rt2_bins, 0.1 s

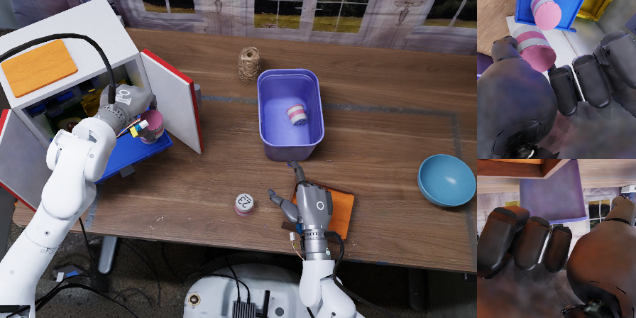R 471 -8 112, 65 50 -57, -76 49 -43, 75, tips -67 -120 237, -65 -208 237, -22 -139 132, -6 -145 127, 10 -152 120. L 502 314 287, 10 2 -100, 97 22 10, 49, tips -57 140 223, -58 201 224, -24 151 121, -4 154 117, 18 153 117. Camera 25 59 1118, 44 5 -90, 11 -99 0

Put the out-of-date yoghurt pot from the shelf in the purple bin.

0 128 128 128 128 128 128 47 128 128 128 128 128 128 128 128 128 128 128 128 128 128 128 129 126 128 128 128 128 253 128 128 128 128 128 128 128 128 128 128 128 128 128 128 128
